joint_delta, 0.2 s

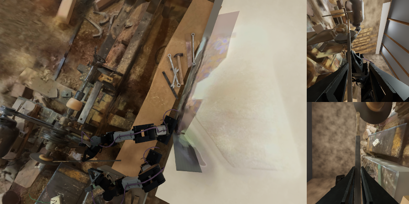R joints 35 111 71 31 -38 75, 390 250 261, 29 95 -13, 13 -17 -98, 13. L joints 49 73 29 49 64 -83, 315 279 292, 97 -26 3, -7 -17 98, 46. Camera 80 -99 1344, 7 -15 -99, -90 -43 0

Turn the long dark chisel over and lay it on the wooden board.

R503484484618484583488 L483493479572468424499
